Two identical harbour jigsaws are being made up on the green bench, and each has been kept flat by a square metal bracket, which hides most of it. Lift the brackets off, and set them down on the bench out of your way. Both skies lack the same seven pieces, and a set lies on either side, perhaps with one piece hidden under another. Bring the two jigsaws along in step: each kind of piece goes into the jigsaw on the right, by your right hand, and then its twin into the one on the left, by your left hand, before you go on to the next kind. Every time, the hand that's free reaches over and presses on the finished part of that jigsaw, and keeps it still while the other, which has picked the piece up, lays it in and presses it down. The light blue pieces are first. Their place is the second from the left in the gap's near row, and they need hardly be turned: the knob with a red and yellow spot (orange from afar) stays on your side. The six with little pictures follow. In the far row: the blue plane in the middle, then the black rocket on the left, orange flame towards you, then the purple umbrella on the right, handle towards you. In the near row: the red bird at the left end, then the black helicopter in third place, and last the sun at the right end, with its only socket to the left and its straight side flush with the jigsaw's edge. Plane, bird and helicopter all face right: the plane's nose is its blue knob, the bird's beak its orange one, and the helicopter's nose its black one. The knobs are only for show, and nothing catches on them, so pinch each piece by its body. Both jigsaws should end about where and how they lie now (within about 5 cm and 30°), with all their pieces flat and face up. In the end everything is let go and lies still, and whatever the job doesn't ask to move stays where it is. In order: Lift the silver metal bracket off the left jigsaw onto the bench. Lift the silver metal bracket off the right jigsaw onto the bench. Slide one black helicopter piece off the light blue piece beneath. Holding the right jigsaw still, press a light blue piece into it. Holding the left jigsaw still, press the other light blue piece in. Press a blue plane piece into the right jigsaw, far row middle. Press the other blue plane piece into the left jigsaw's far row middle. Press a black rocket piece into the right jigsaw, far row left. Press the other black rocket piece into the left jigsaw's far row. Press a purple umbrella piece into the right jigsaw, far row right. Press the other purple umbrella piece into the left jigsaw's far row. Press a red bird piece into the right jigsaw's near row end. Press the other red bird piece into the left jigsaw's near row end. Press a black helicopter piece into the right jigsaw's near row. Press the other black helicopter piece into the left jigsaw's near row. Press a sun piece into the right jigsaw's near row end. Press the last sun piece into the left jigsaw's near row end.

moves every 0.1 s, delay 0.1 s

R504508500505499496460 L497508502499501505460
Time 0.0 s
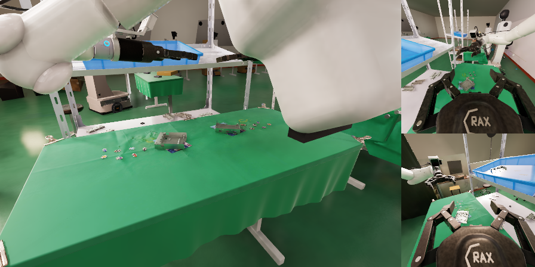C524 R516521473402514487488512599100e640501441 L493517440581511558559495419100e432509335

R508515501511498491460 L495516503498501511460
R511519502515497488460 L492520505498501515460
R512520502515497488464 L491522505498502516464
R512522502515496488476 L490523506497503516476e487477511
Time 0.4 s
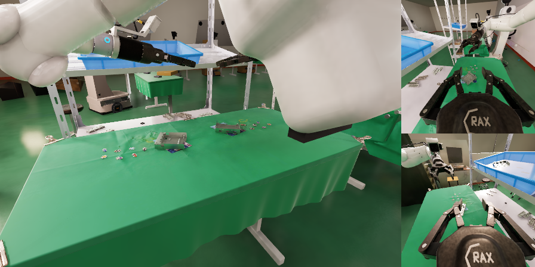C524 R519527473405528487486499599053e642497443 L491524441579525556558501418054e430505338

R512522502515495487487 L491522506497503516487e488475511
R512521502515494487500 L487519508498503516500
R512520502515493487500 L488520507498503516500
R512521501514492487500 L492521506497504516500
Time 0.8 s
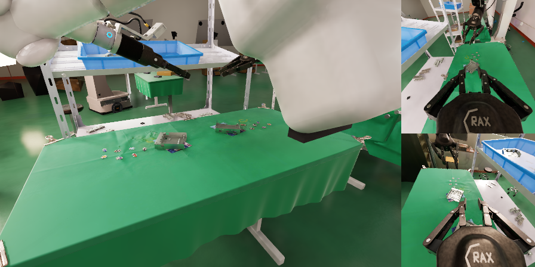C524 R523535474413547488477481595035e643491445 L487534443574545551553509416035e426498343

R512521501514492488500 L493521506497505516500
R512522500512491488500 L492521506497506515500e494479522
R513522500511489487500 L493521506497506515500e495477522
R511521501511488487500 L490518509497505515500
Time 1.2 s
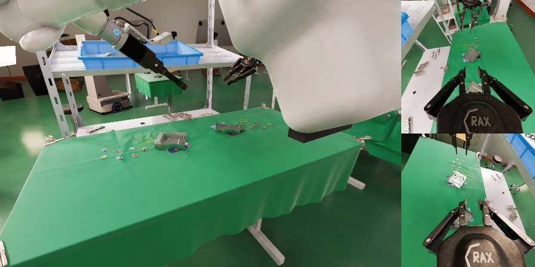C524 R529544475424564488461470587035e639487449 L484545444565562543544515411035e424492352

R511521501510488487500 L491518509497506515500
R511521500509488487500 L493521506496507514500
R511521500509487487500e482484516 L494521506495507514500e502479530
R511521501509487487500e482481516 L494522506495507514500e504476531
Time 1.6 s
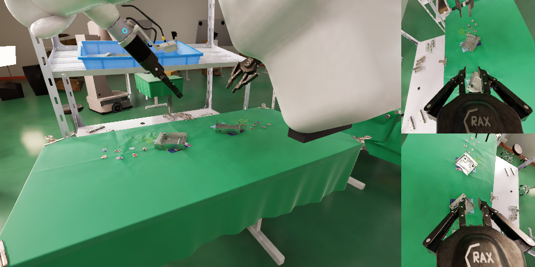C524 R534553475440579486441468574035e631484457 L479554446554577534534517407035e425486362

R511520503509488487500 L492518510496507514500
R511520501508487488500 L492519510496508513500
R511521500508486487500 L495521507495509513500
R511522500507486487500e475485513 L495524505494508513500e515480536
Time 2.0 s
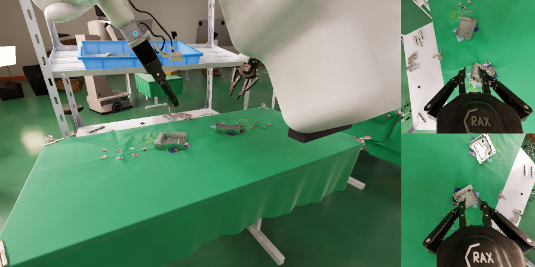C524 R538561476458590487424473558035e622479463 L475562449541588523521516404035e428479375

R510522500507485487500e475483512 L495525506493509513500e518478537
R511523502507486487500 L494522509494508512500
R510524502507486488500 L497523509495508511500
R510525500506487489500 L498524505495508509500
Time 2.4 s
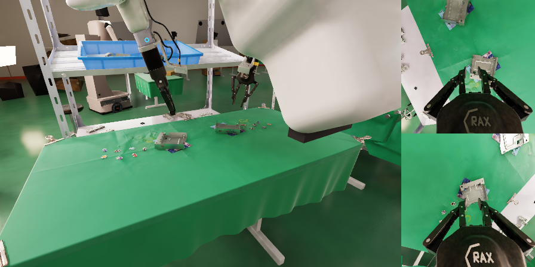C524 R543570477478597490410483540035e611474467 L471573450527596511509509401035e435473389

R509522500505489490500e477491506 L499521503495506507500e521494525
R507519499503491492500e481487505 L499517502496504506500e518493520
R503510501502494496500 L501508504498503503500
R502508500502496497500 L502506504499502502500
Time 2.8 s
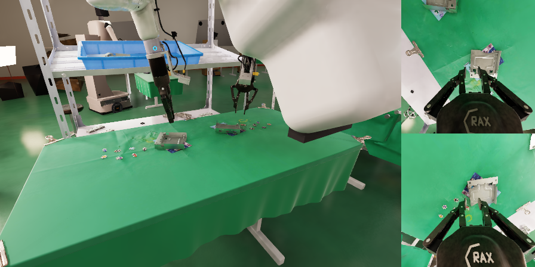C524 R546578477491599494404493526035e603472469 L470580451518598503501503400035e443472398

R502509501502496497500 L500507501498502502500
R502509500501496497500e490491502 L499508500498502502500
R503508500501497497500e491488502 L499507500499501502500e507495506
R501506501502497497500 L500507499499501502500e506494506
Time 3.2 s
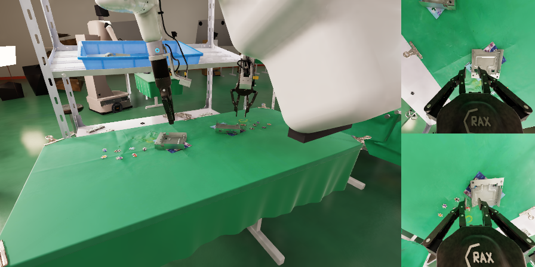C524 R547582477496600495402497520035e600471470 L469583452515599501499501400035e446472401

R501507499501497498500 L500504502499501502500
R501507500501497498500 L500504503499502502500
R502506500501498498500e494493501 L501504501
R500503500e495492501 L501503499
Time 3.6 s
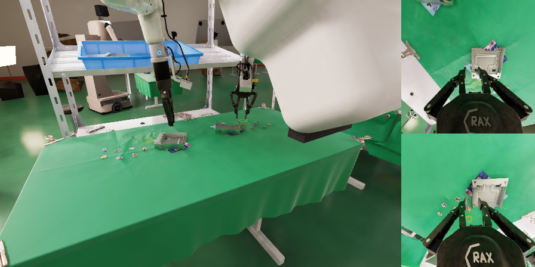C524 R548584477499600497401500517035e597470470 L469585453513599500497500400035e448471403

hold
hold
hold
R497510498 L501512500
R495519497501498500500 L502523500
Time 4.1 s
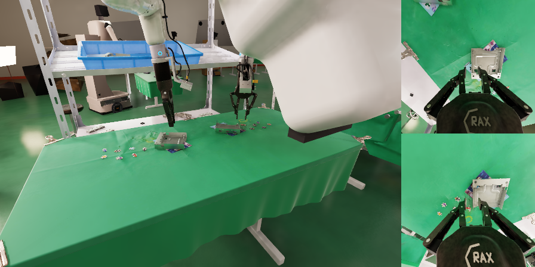C524 R547585477500600497401500516035e596469470 L469586452512599499496500400035e449472404

R498524497 L503528499
R499523498 L502527499
R500519500 L502522500
R500515500 L501517499
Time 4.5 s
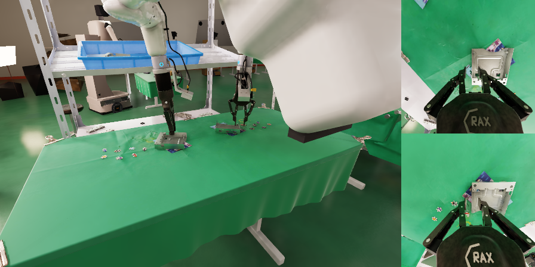C524 R546593476500600498401500515035e594473470 L470596452512599499497500400035e450477404

R500508500500500500480 L501508500500500500480
R501504500500500500480 L500503500500500500480
R500501501501500500471 L500501502501500500471
R501501501501500500481 L500500502501500500481
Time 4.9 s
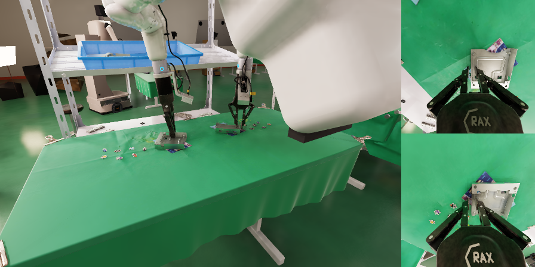C524 R546596476500600498401500515013e594475470 L470599452512599499496499400014e450480404

R501500500500500500492 L500500500500500500491
L499499500
R501498500 L499497500
R501496500 L500496500
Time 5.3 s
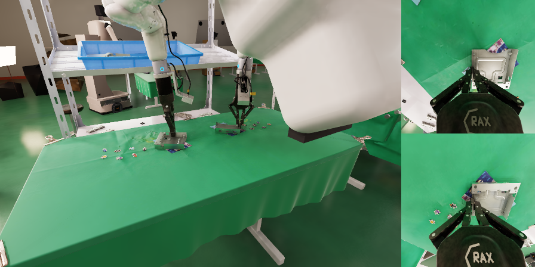C524 R546596477500600499401500515002e594475470 L470599452512599499496500400002e450479404

R500489500 L500489500
R498484500 L500484500
R498480501 L500478502
R499478500 L501476502
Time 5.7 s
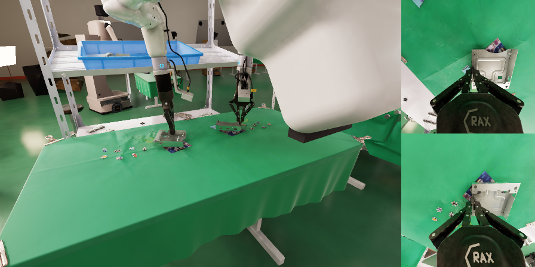C524 R547592476500600498401500515002e595473470 L470595452512599499496499400002e450477404

R499485500 L502484503
R499494500 L501493502
L502498501
L502498501
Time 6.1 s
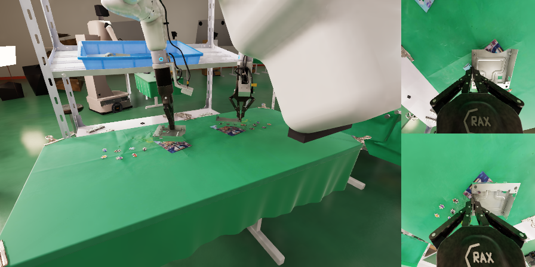C524 R546588477500600498401500515002e595470470 L470590452512599499496499400002e449474404

L502498501
L502498501
L501499501
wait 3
R511501501499494500498 L493500490
R522501502498487499499 L485501480
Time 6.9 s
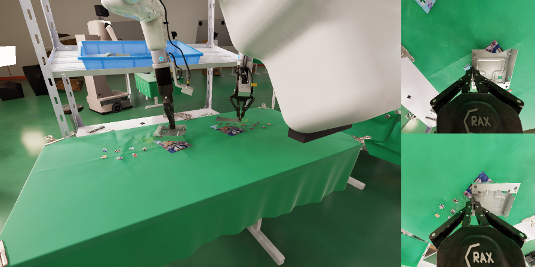C524 R547587477500600498401500513002e596470470 L470590452512599499496500400002e448474403

R531502503498485499499 L476502474
R533503503498484499499 L472502473
R535503503498484500498 L472503471
R534503502498484500499 L472503471
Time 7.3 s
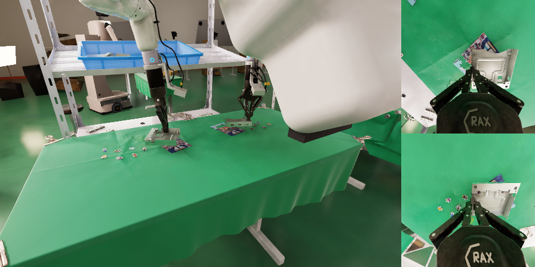C524 R558588478501600496401500489002e604470469 L463590442513599499495500400002e439474394

R535503502498484500498 L472503471
R534503501498484501499 L473502471
R535503501498484501499e526495492 L473502471
R534503502499484501499e525494492 L473503471
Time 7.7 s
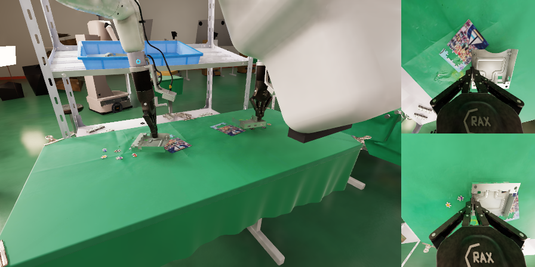C524 R571589479501600493407499464002e614469467 L454591430513599499496500400002e431474383

R532502504499484502499 L473503471
R533502503500484502499 L474503470
R534503503500485501498 L474503469
R534503503500484501498 L474503469
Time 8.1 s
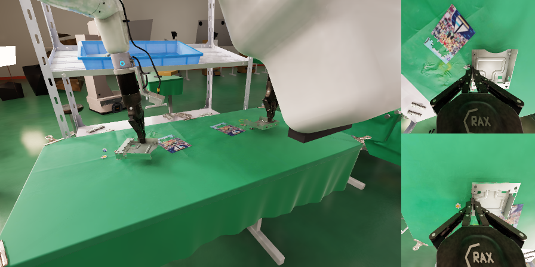C524 R584589480501600492419496441002e624468463 L445591419513599499495500400002e426473371

R534503503501484502499 L475503469
R534502503501485502499 L475504469
R534502503501484501499 L475504469
R533503504502484501499 L476504468
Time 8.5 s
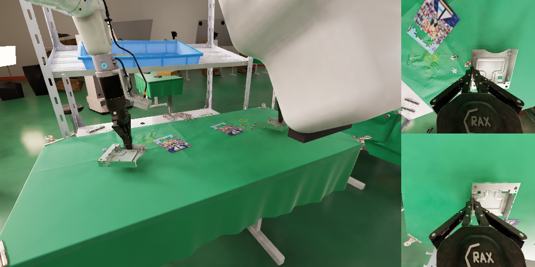C524 R596590480500600493437495423002e634468457 L435592408512599500495500400002e422473359

R534503504502484501499 L476503468
R535502503502484501499 L476503467
R535502503502484500499 L477503467
R535503504503485500499 L478504467
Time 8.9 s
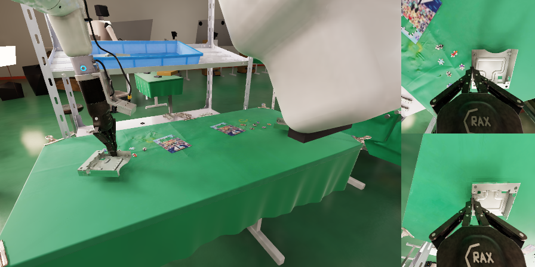C524 R609591481500600495459496409002e641467451 L426592397512599500495500400002e421473349

R521502503502491500498 L487503478
R519504501501493499498 L489504481
R517505502501490499498 L489504482
R521505501501492499498 L487504481
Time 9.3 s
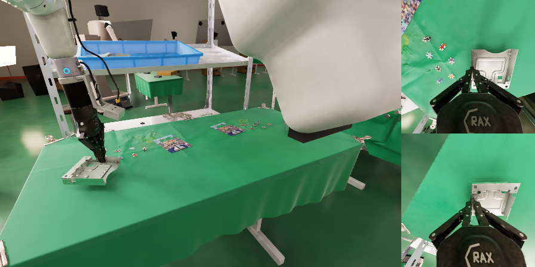C524 R618592482500600498474498403002e646467447 L420593389512599500496500400002e421474342

R514504501501495499498 L491503487
R510505500501497499499 L494506491
R508507500501497500499 L496508492
R508507499500497500498 L496509492
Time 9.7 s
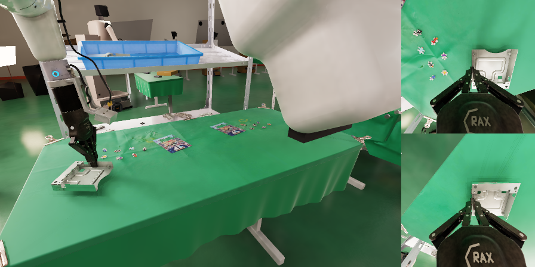C524 R622593483501600500481500402002e648467445 L416595385512599500496500400002e421474339

R507506499 L497508493
R505505500500498499499 L497507493
R504504500 L498505495
R503505500 L499506495
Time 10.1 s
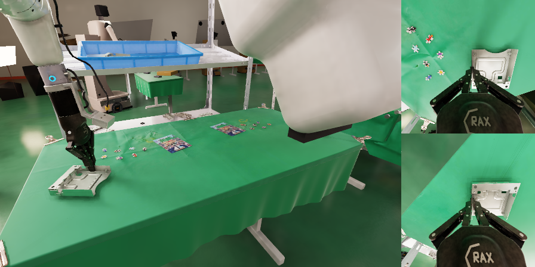C524 R624595483501600500484500401002e648467444 L415597383512599500496500400002e421475338

R502507499 L499508497
R503506499 L500506496
R502503500 L500503497
L500502499
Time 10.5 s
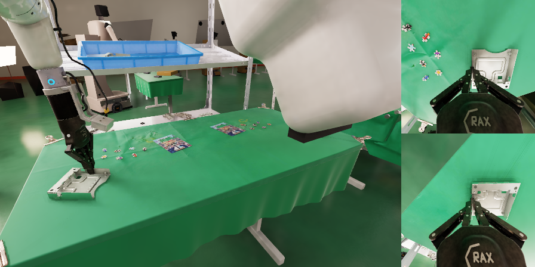C524 R625597483501600500484500401002e648468444 L415599382512599499496500400002e421475338

L500502499
L501502499
L501501499
L500501499
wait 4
R501500499500499500528 L500500500500500500521
R501499499500499500528 L500499500500500500521
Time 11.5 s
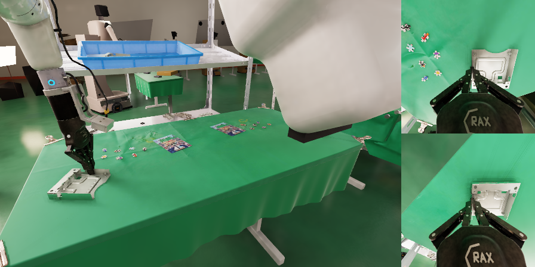C524 R625597483501600500485500401004e648468445 L415599382512599499496500400003e421475338

R501494499500500500522 L503484501500500500517
R501489500499500500506 L505470503500500499505
R500488501 L503468505
R498487501 L511474512502500499500
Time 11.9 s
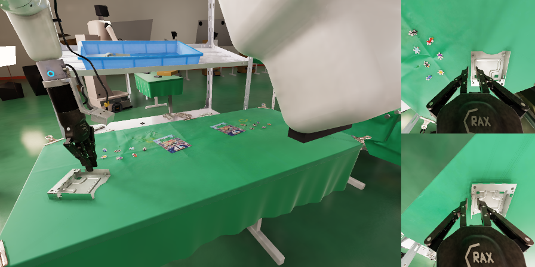C524 R625595482502600499485500401028e648467444 L416592382513599498496499400021e421473338

R497486501 L520477517503501498500
R498485501 L525477520503501498500
R498490501 L515485513
R493489503500503500500 L517487514502502498478
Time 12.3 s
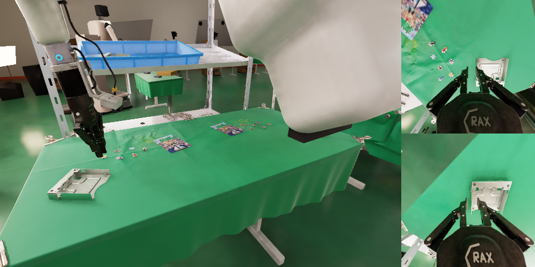C524 R625590483501600499485499401029e649466444 L424584387515599501496502400022e421470338

R488486506500506500500 L523486516502502497478e500489508
R489490506500503501500 L518489515502502498488e500488507
R488491506500504501500 L517494517502502498500
R485488506500506500500 L523498519502501496500
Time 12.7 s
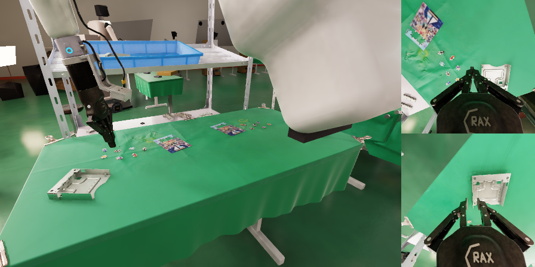C524 R621586484501600499479499402029e647465446 L431580392519598503494504400000e421467340

R480486509501506500500 L531502521502502494500
R483488507501505500500 L530504521502503494500
R486490506501505500500 L530504521502503495500
R487492506501505500500 L531504521503502495500
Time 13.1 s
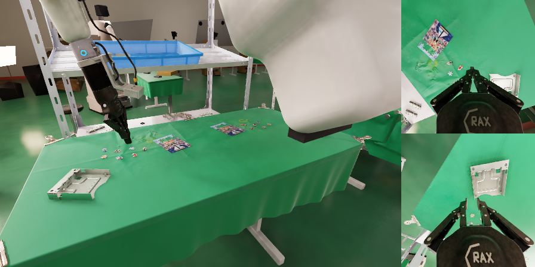C524 R615581487501600499470500405029e644464449 L442581400526597504492507401000e421468345

R486494506501505500500 L532504521503502495500
R486495506501506500500 L531504520502502495500
R486495507500506500500 L531504521502503495500
R487496507500506500500 L531504521503503495500
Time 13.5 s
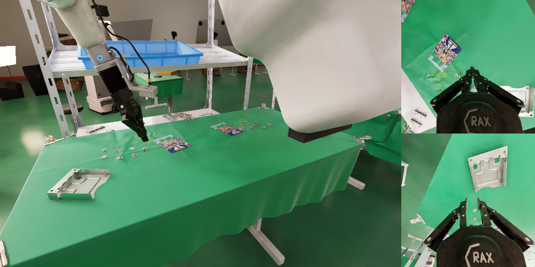C524 R610579489501600500461501408029e641464452 L454583408532594507489511401000e421471350

R485497506500507501500 L531504521503502495500
R486498505500508501500 L531504520503502495500
R486498506500508500500e489492508 L531504521503502495500
R485498506501507500500e488491508 L532504520502502495500
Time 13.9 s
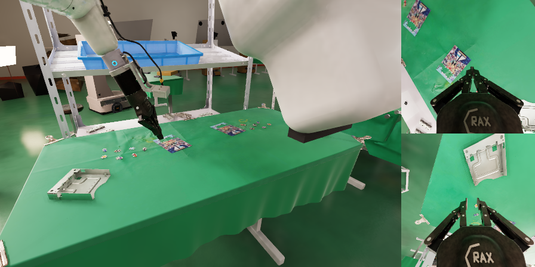C524 R605578492501600500451500413029e637464455 L466585416539592510487516402000e422474356

R484498507501507500500 L532504520503502495500
R485499506500507500500 L532504521503502496500
R486499506500508501500 L531504520503502496500
R487499505500508501500 L532504521504503496500
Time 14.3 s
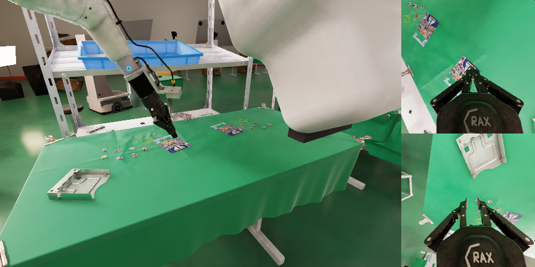C524 R599578495501600501442501419029e632461458 L478587424544589512486520403000e423477362

R486499506500508500500 L531504520504502496500
R484499506500507500500 L532504520503502496500
R485499505500507500500 L531504520504502496500
R486499505500508500500 L532504521504502496500
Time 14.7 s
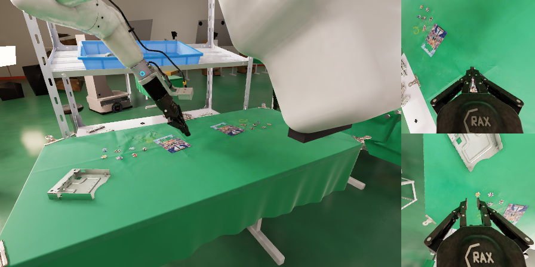C524 R593578498500600501433501426029e627461461 L490589432550586515485526405000e425481367

R486499505500508501500e487493506 L531504520504502497500
R486499505500508501500e487493505 L531504521504502497500
R486498507500508500500 L531504521505502497500e509518512
R484498506500507500500 L531504520505501497500e509519511
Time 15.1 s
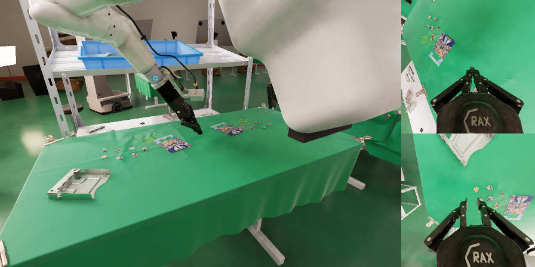C524 R588578500500600501424500435029e622460463 L501590441554582519484532407000e428486373

R486499505500507500500 L532505518505501497500
R487499504500508500500 L532504519505502498500
R486499504500508500500 L532504521505502498500
R486499505500507500500 L533503520505502498500
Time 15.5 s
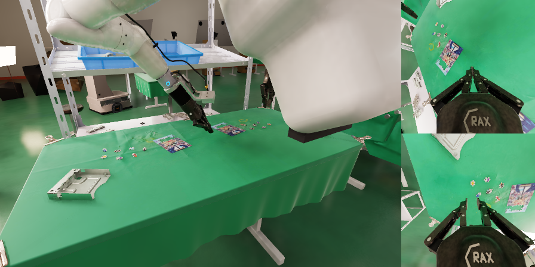C524 R583577503500600501417501444029e617459466 L513592449557579524484539409000e432492377

R487501505500507500500 L532505519505501497500
R487502504500506501500 L531504519504501497500
R491501502500503501500 L519503511502501498500
R492501502500503500500e491497502 L518501511503501498500
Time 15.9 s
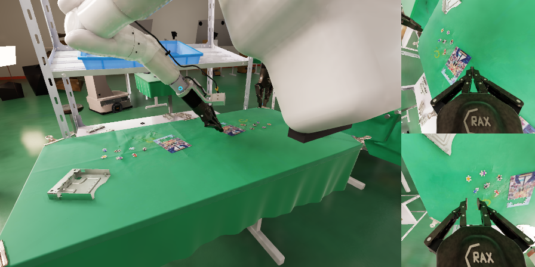C524 R578578505500600501412500452029e612460467 L524594456560575527484544412000e437497382

R492502503499503500500e489497503 L517502512502501498500
R491501504 L518502511502501498500
R494500503500502500500 L514500508e508510504
R496501500 L511502506
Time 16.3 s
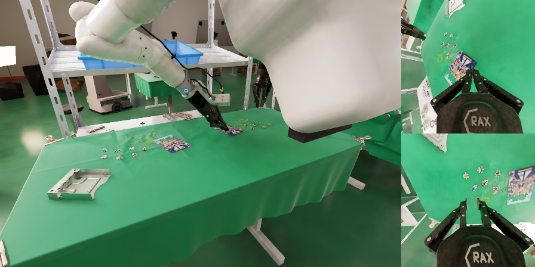C524 R575578506500600501411500455029e608459468 L530595460562573529484547413000e440501385

R497501500 L509504505501501499500
R498502501 L509503504
R497501501 L508502504
R497501500500501500500 L508501505
